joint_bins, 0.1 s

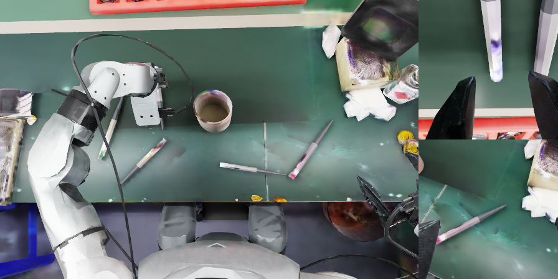R joints 28 -39 -70 -48 35 67 67, 164 -276 192, 74 32 -59, 40 -92 0, 82. L joints -78 45 -72 33 51 -52 -50, 369 143 50, 31 4 -95, -5 100 3, 36. Camera 156 -9 701, 12 4 -99, -1 -100 -4

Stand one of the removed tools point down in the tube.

128 128 128 128 128 128 128 255 126 123 127 135 128 128 127 113
